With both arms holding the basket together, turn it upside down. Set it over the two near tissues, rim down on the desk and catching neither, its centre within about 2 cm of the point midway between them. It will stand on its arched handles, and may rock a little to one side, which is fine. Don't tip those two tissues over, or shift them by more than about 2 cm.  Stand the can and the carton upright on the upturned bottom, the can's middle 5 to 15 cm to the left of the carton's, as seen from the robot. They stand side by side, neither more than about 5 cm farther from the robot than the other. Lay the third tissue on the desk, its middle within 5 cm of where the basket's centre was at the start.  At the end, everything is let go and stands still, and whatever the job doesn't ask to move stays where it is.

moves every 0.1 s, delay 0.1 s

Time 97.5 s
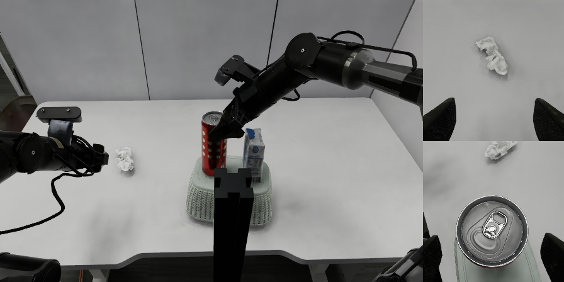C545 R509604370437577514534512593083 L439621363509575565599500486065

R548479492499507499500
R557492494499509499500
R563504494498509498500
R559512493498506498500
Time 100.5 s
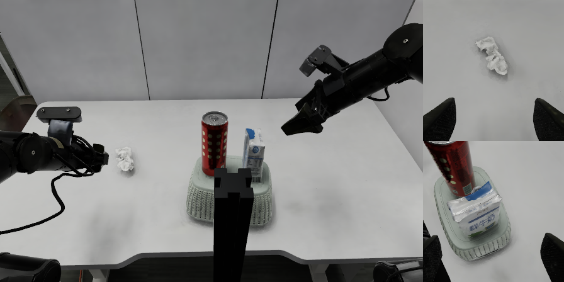C545 R544599368440577524548510587083 L439621363509575565599500486065

done
